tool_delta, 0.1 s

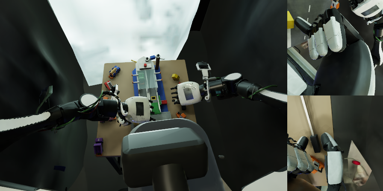R 195 738 416, 1 99 -16, 100 1 8, 30, tips 43 101 66, 46 45 72, 22 75 5, 35 74 -9, 46 75 -28. L -26 685 287, 6 93 -37, 99 0 15, 21, tips 39 -97 71, 39 -49 73, 22 -73 14, 35 -74 -2, 50 -73 -16. Camera 765, 1 86 51, 100 -1 0

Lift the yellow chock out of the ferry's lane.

R500498516500499501505t500500500i500500500 L504478471498502501507t500500500i500500500
